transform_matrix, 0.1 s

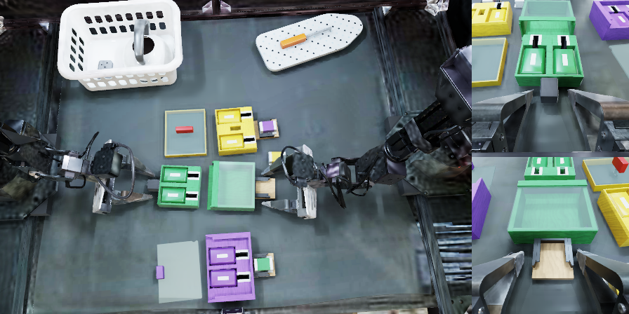R -58 -88 18, 6 85 -53, 100 -8 -1, 61. L -38 172 22, -9 -81 -57, -100 10 2, 42. Camera -279 -7 831, 34 -2 -94, -6 -100 0
right matrix: 0.055 0.997 0.061 -0.058 0.528 -0.081 0.845 -0.088 0.848 -0.014 -0.531 0.018; gripper: 0.061
left matrix: -0.042 -0.995 -0.087 -0.038 -0.573 0.095 -0.814 0.172 0.819 0.015 -0.574 0.022; gripper: 0.042

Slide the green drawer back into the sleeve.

right matrix: 0.061 0.996 0.067 -0.056 0.527 -0.089 0.845 -0.088 0.847 -0.016 -0.531 0.018; gripper: 0.062
left matrix: -0.034 -0.996 -0.084 -0.037 -0.566 0.088 -0.819 0.170 0.823 0.019 -0.567 0.023
